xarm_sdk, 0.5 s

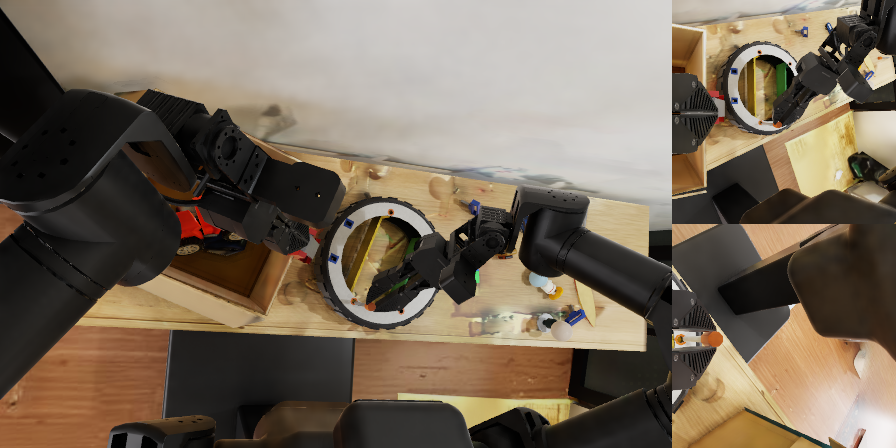R 224 -94 184, -55 44 -71, 63 77 -2, 15. L 314 113 419, -20 -54 -82, -94 34 0, 0. Camera 277 230 1019, 9 -27 -96, 8 -96 28
right.set_servo_cartesian([224.4, -94.5, 183.7, -178.7, -44.8, 139.9])
right.set_gripper_position(115)
left.set_servo_cartesian([314.2, 112.9, 418.6, -179.9, -35.0, -110.1])
left.set_gripper_position(0)

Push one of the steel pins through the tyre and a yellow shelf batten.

right.set_servo_cartesian([225.5, -94.5, 174.2, -178.9, -44.7, 140.0])
right.set_gripper_position(91)
left.set_servo_cartesian([314.4, 112.7, 418.7, -179.9, -35.0, -110.1])
